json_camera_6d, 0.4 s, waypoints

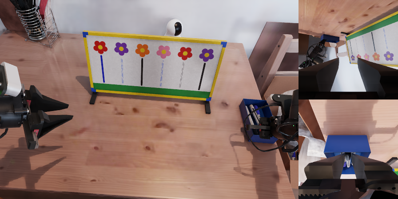R 357 95 650, 1 16 99, -100 -8 3, 14. L -185 28 458, 74 2 68, -49 -67 56, 33. Camera 586, 3 -65 -76
{"right": {"position": [0.357, 0.095, 0.650], "rotation": [-0.084, 0.984, -0.159, -0.996, -0.081, 0.025], "gripper": 0.014}, "left": {"position": [-0.185, 0.028, 0.458], "rotation": [-0.467, 0.741, 0.483, -0.490, -0.671, 0.556], "gripper": 0.033}}

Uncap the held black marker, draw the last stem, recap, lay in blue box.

{"right": {"position": [0.358, 0.094, 0.650], "rotation": [-0.082, 0.984, -0.156, -0.996, -0.078, 0.035], "gripper": 0.029}, "left": {"position": [-0.185, 0.028, 0.458], "rotation": [-0.466, 0.741, 0.484, -0.489, -0.671, 0.557], "gripper": 0.034}}
